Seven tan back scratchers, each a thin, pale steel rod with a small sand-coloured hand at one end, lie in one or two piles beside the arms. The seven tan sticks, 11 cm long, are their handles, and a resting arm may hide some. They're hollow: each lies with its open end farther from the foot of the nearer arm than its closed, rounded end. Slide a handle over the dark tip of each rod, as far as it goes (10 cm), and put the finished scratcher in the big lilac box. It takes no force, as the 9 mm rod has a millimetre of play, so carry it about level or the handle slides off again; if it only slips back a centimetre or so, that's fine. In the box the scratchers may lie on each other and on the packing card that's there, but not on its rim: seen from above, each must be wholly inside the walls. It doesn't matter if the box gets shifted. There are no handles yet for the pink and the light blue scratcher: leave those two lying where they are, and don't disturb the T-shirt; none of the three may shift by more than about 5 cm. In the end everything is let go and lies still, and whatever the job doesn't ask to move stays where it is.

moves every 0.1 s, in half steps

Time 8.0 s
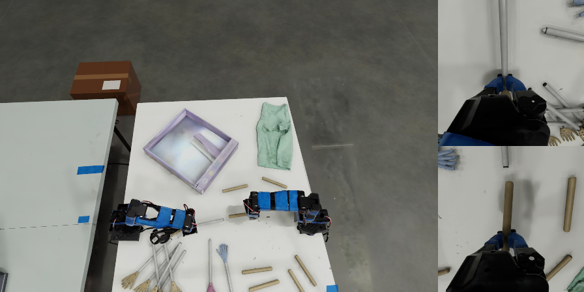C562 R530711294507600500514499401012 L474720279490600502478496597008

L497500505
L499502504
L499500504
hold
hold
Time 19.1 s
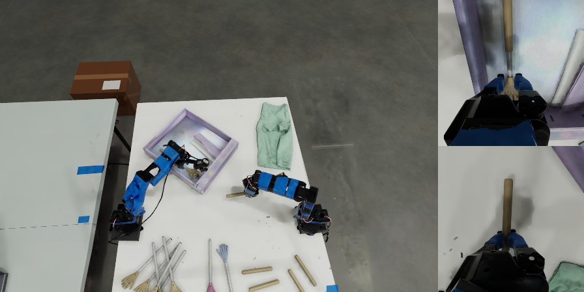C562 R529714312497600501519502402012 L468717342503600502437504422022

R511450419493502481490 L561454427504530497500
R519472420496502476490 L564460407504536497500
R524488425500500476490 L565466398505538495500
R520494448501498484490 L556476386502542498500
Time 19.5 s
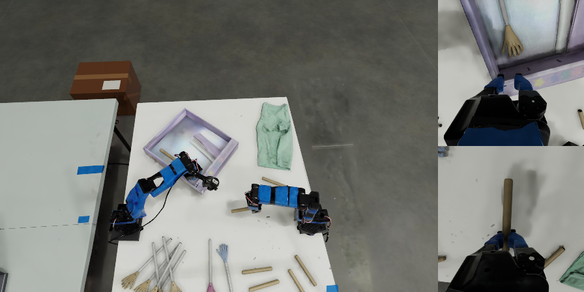C562 R534710298514599498515496401012 L482709324509599505421510439022

R513496466503498491490 L545488375500542500500
R503506483 L527496368499544506500
R495514493500498498490 L514500364497546509500
R493516497 L501500366499546508500
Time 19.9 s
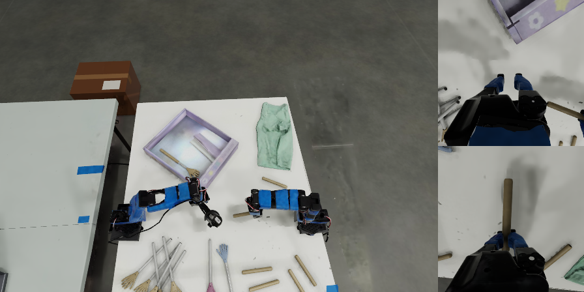C562 R535710295517599499515496401012 L487708298507600501407507465022

R493514497 L493500367501546506500
R495508497 L479500370501544504500
R497504496 L467500374500544502500
R497502496 L452498380500546500500
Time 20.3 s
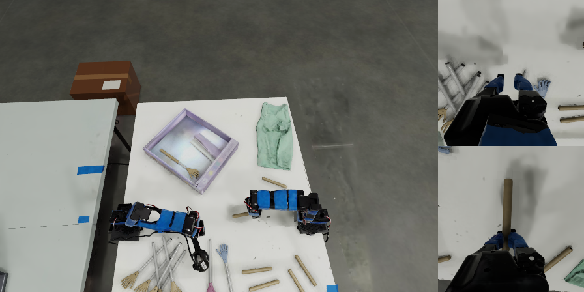C562 R534711295517599499515496401012 L482707272504600500400504494022

R497502496 L441500386500546502500
L430500396502544502500
L422500403502544502500
L420508418500542500500
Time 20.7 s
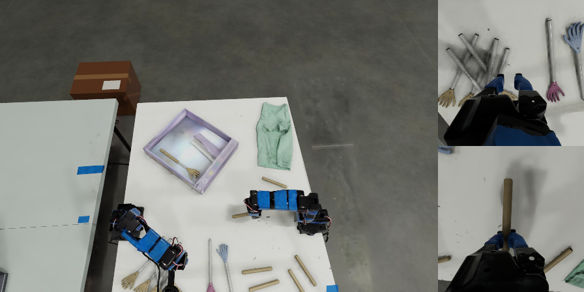C562 R534711294517599499516496401012 L469708252503600500403503523022

L422516432500540500500
L435530452502530502500
L450542468502524502500
L465540485505516503500
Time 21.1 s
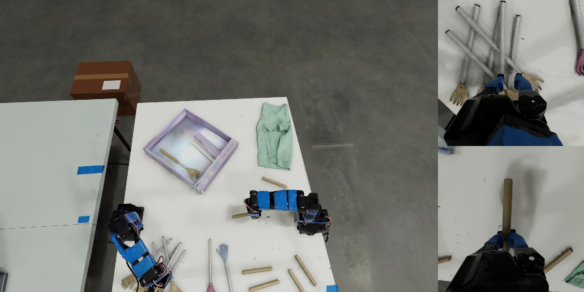C562 R534711294517599499516496401012 L458714242503600499409503541022

L477534494505510503500
L486520498505504503500
L490508502505502503500
L494504501
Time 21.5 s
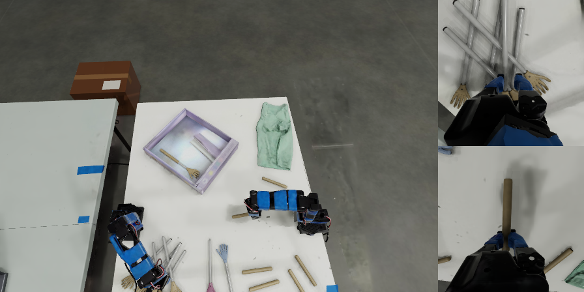C562 R534711294516599499516496401012 L456716242503600500410503543022

L494504499
L494504501
L494502501
L496502501
hold
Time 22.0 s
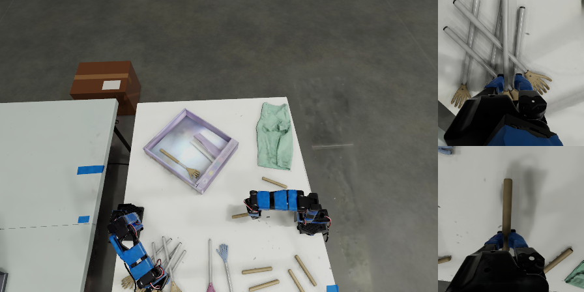C562 R534711294516599499516496401012 L456717241503600500410502544022

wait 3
L500516500
L498530500
L496526503
L498514502
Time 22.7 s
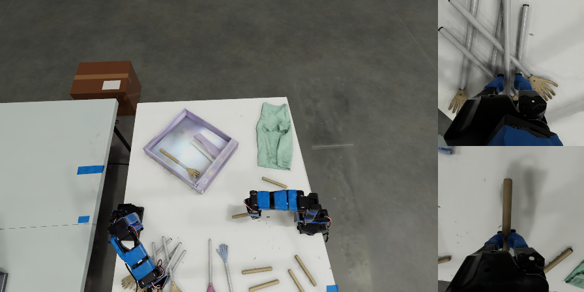C562 R534711294516599499516496401012 L455721242502600501410501544022

L500508502
L500506502
L504500501500498500478
L511496502500496500478
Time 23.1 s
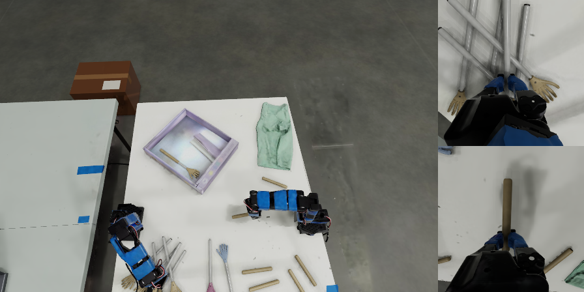C562 R534711294516599499516496401012 L455722242502600501410501544010

L510494498500496500488
L510496496498498498492
L510484496496500499492
L512470496495502497492
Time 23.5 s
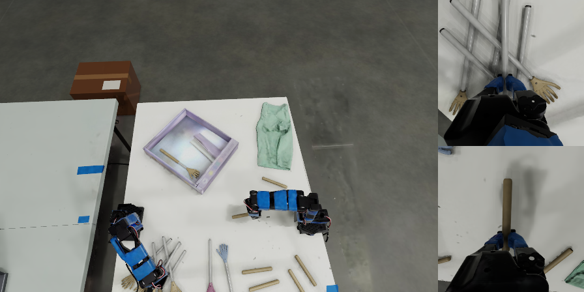C562 R534711294516599499516496401012 L455721243500600503410499544009

L528460510495512497492
L544454523495522497492
L565468550496536501492
L579482572498550502492
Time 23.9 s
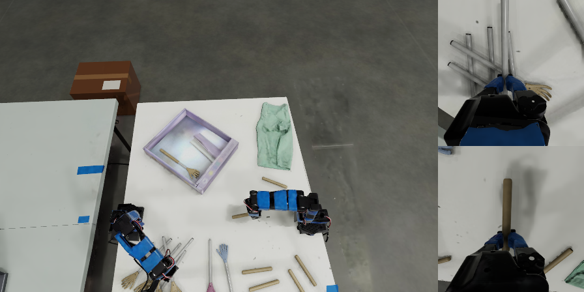C562 R534711294516599499516496401012 L464716250499600503426497567009

L580490592496552503492
L575494601496554503492
L562500606496552503492
L551502605494548503492
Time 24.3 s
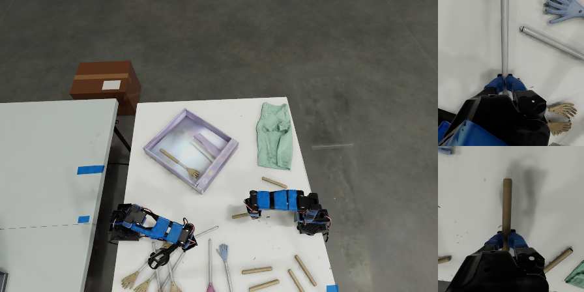C562 R534711294516599499516496401012 L477716270496600502463497593009

L536516583496536501492
L522530563496524499492
L512528537498514498492
L503522520
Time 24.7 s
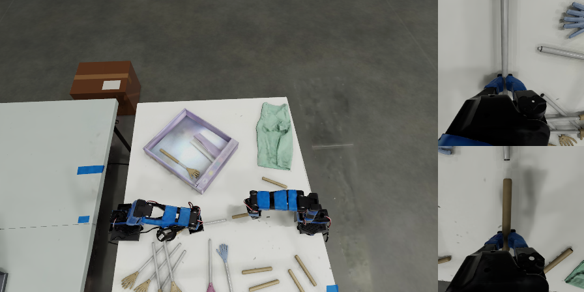C562 R534711294516599499516496401012 L481720281496600500479499598009

L511502506499500492492
L519484503497500484492
L517484503498500486492
L509488505499500492492
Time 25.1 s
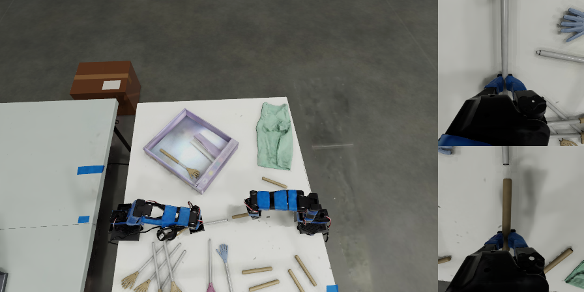C562 R534712294516599499516496401012 L482720281500600500479500598009

L505494505
L505494505
L505494505
L505494505
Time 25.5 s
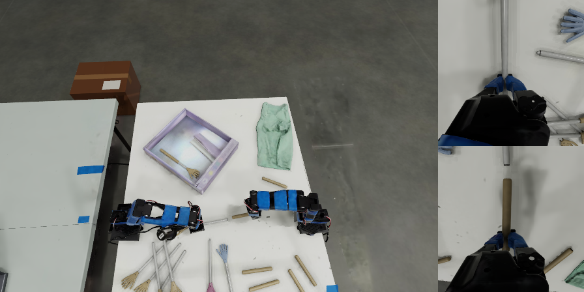C562 R534712294516599499516496401012 L482720281501600500479500598009

L505496503
hold
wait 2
R496506501498496502490
R490514502499492506490
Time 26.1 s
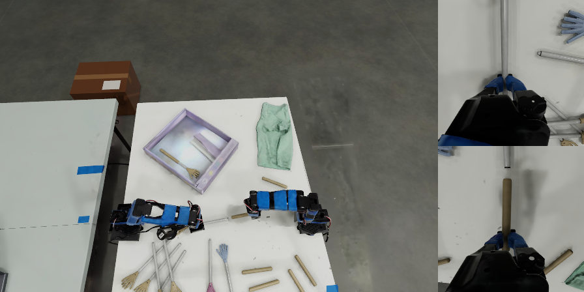C562 R533712294515599499517496401012 L482720281501600500479500598009

R490516502499492508490
R490514502499494508490
R490510502499496508490
R488508502499494508490
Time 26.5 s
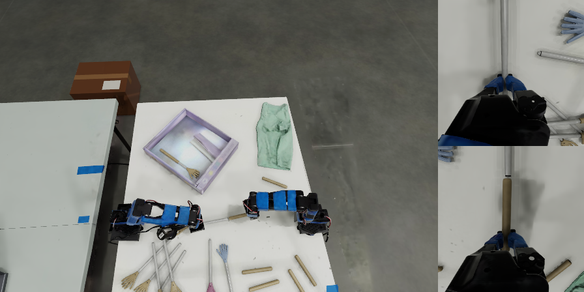C562 R531715294509600499521498402012 L482720281501600500479500598009

R490506502499494506490
R490506502501494506490
R490508502
R492510501
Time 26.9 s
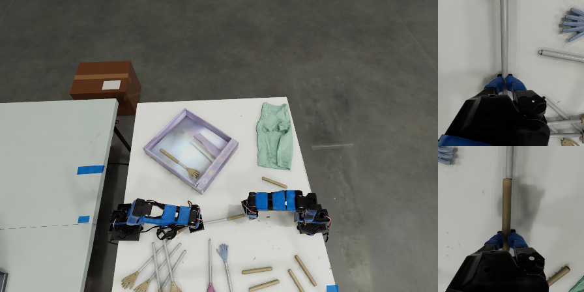C562 R529717295506600500523498403012 L482720281500600500479500598009

R494510501500496500490
R494510501
R492504501501496504490
R492496501501496506490
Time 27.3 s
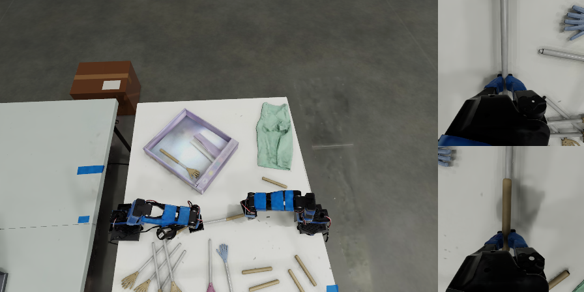C562 R529718295506600500524498403012 L481720281499600500480500598009

R492496499502500512490
R494498499501502518490
R500504498501502520490
R497506496502502524490
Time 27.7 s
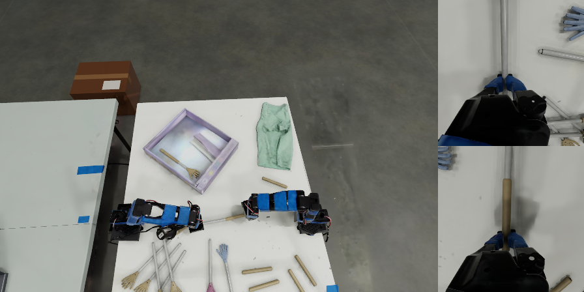C562 R528720295495600500523502403012 L482720281500600500480500598009

R499504496502502524490 L504500501
R501500496502502522490 L506500501499498496492
R500498498502502522490 L504500501499498494492
R500498500502500522490 L504502501499500496492
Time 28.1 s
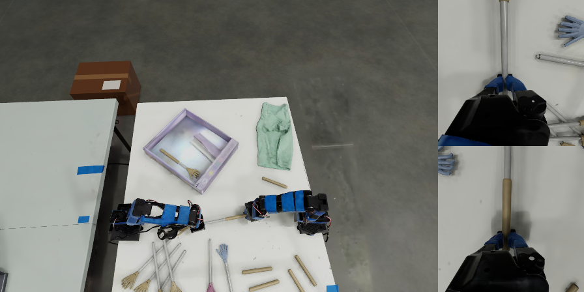C562 R528721294479598502521506403012 L484719281505600499479502598009

R494498499500500514490 L506500501499500496492
R485498496 L504502501499500496492
R488498498 L500504502
R488494500
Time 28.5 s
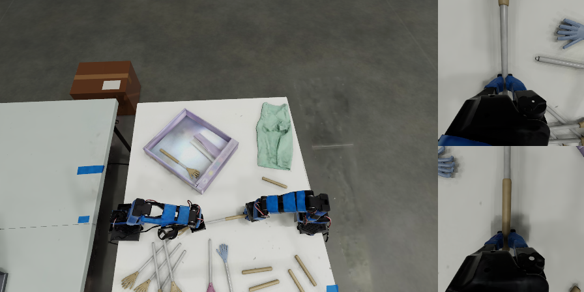C562 R527721294476597502521507402012 L485719281507600499479502598008

R489492498
R489492498
R490492500
R490492500
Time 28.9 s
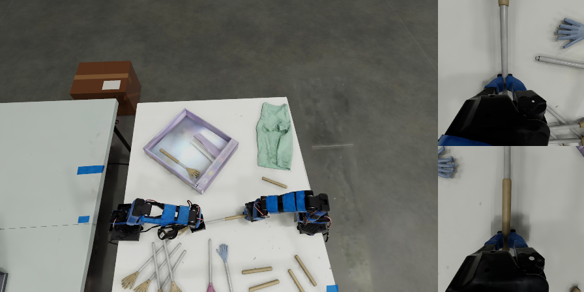C562 R527721294476597502521507402012 L484720281506600499479502598008

R492494499
R496496499
R498498498
hold
R489502498500500498490 L502504502500500502492
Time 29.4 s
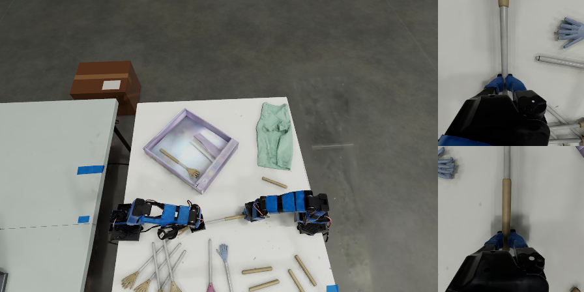C562 R526721294476597502521507402012 L484720281506600499479502598008

R481504495499500496490 L507508503501500504492
R472506492499500492490 L511512504
R468510491498500488490 L513514504
R470512491498500488490 L511516502
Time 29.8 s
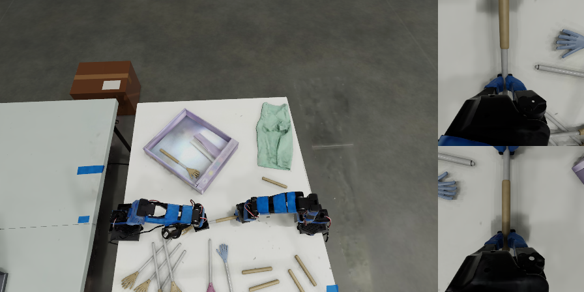C562 R518720293475597501521506402012 L488721282509600499479503598008

R472512492498500488490 L511514504
R479512495500500488490 L507512503
R483510495500500490490 L504512501
R493510497499500492490 L500510502
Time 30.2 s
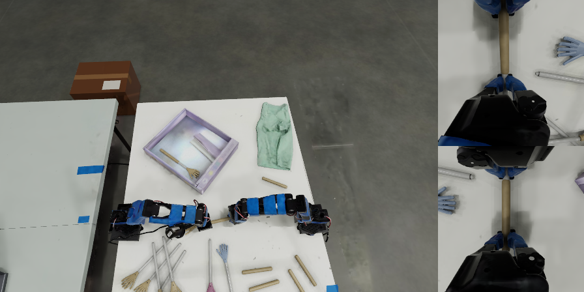C562 R512721292480598501521505402011 L490722283508600499479502598008

R498508498499500494490 L498508500
R499504496499500496514
R501504496500500498514
R503500495500498500512
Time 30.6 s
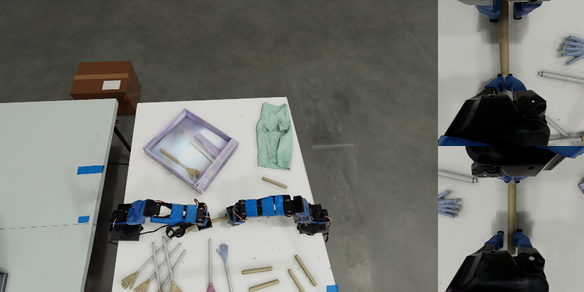C562 R511721290480598500523505403023 L490723284506600499478502598008

R504500501 L499502496
R507492503
R507482503 L499502496
R509472494499502496500 L504488510500488498492
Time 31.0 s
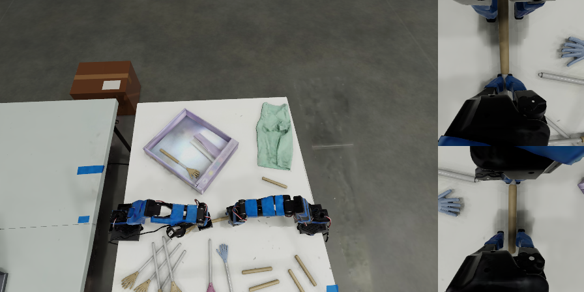C562 R512719290482598500523504403025 L490723284506600499477502597008

R510462484 L509478521499476492492
R521470452496504499500 L512466549496454490492
R531484426494506499500 L512454573496436488492
R549498405493504495500 L508452590496426488492
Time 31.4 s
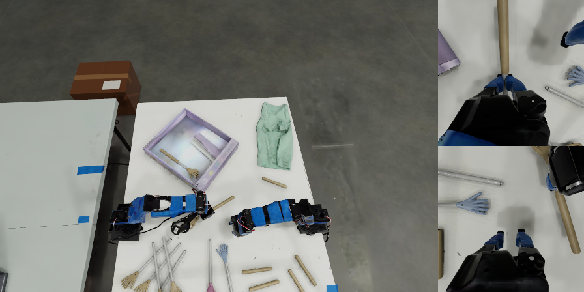C562 R516713278481598497519500402025 L492717294511599501445506583008

R558502397491506495500 L503454593494422491492
R571504399491504495506 L497456596494420489492
R578506406491502493506 L491460597496420486492
R579514422493502493506 L483470598495420485492
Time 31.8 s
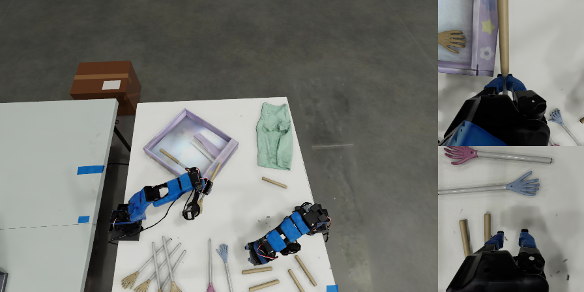C562 R529714256483598490514492401030 L491707314519598506409515539008

R577522437495502493500 L482478600497422480492
R568538459499504492500 L471494598495422485492
R559550474501502492500 L463502597494422487492
R543540491503502491500 L454502592494422487492
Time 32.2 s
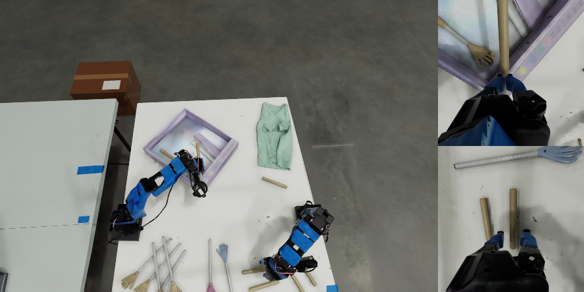C562 R541720246485598486512487402032 L485706333523596515405526483008

R530528499503500493500 L448498589495422485492
R515516504 L442502582495426485492
R508510509503502495500 L441502576497430484492
R504508510 L445508562498440486492
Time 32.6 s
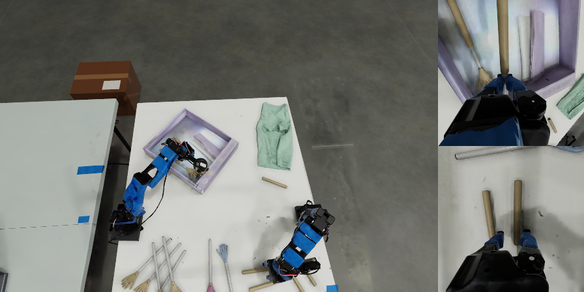C562 R543721245486598485512487402032 L475706350524593527431536438008

R504506510 L448512555498448488492
R504506510 L461510535497464492492
R504506510 L473506523499476494492
R503506508 L487506508498488498492
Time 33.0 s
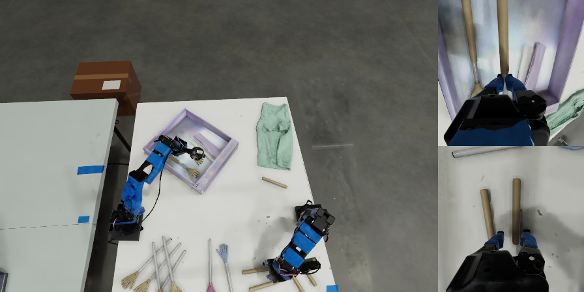C562 R544722246487598486512487402032 L468707357523592532449539423008

R501504504 L494502501
hold
hold
R500514502 L498520498496500503492
R502530502 L497540496493504507492
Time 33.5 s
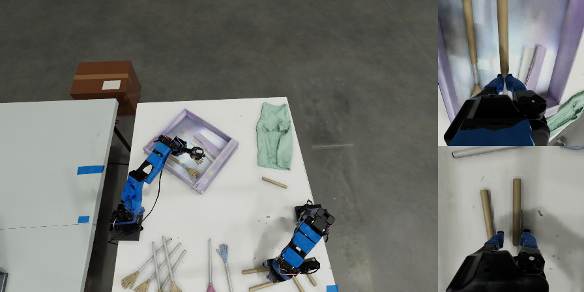C562 R544723246486598485512486402032 L468709357522592531449538423008

R505534505 L495562497489504510492
R508528509 L497576496487504510492
R502514510502502500500 L497570496489504510492
R501510516502506498500 L500556500493502505492
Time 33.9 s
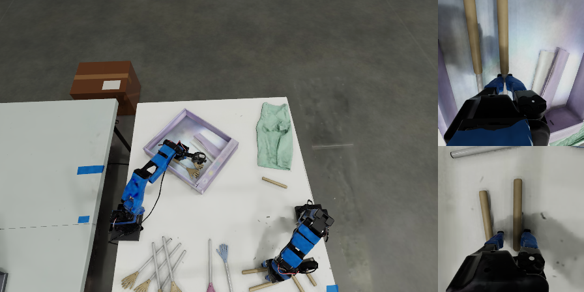C562 R543725245483597482512484402033 L468722357517595524446530422008

R503510520504506497467 L498536500495500505492
R504510524505506495467 L495526495495502505492
R503504516505504495479 L495514497498500502515
R499496506502502498489 L498504498500500500515
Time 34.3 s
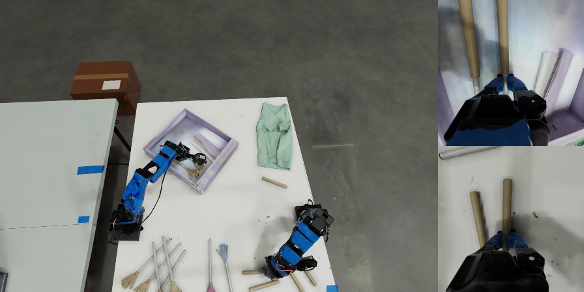C562 R543726247484597484509485402012 L468724357518595525445531422015

R499488504502500498489 L495502497498500500512
R499482506504498497489 L495504495
R489468518506498497490 L495492497
R476452528506498499490 L496482499
